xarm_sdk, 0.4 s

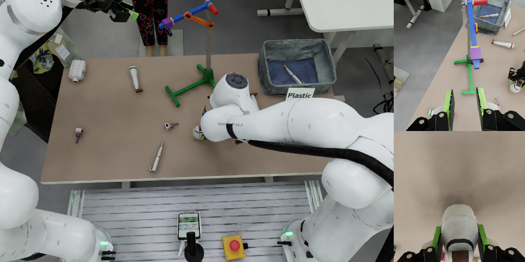R 385 -42 47, 0 26 -97, -100 1 0, 49. L 563 162 481, 33 -64 -70, -88 -47 1, 34. Camera -140 -8 1093, 45 -1 -89, -4 -100 -1
right.set_servo_cartesian([385.4, -42.2, 46.9, -179.8, 15.0, -90.3])
right.set_gripper_position(471)
left.set_servo_cartesian([562.6, 162.4, 480.8, 179.1, -45.8, -61.3])
left.set_gripper_position(330)

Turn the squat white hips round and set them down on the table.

right.set_servo_cartesian([386.1, -42.7, 39.3, -179.8, 15.0, -90.3])
right.set_gripper_position(84)
left.set_servo_cartesian([562.7, 162.5, 480.6, 179.0, -45.7, -61.3])
left.set_gripper_position(332)
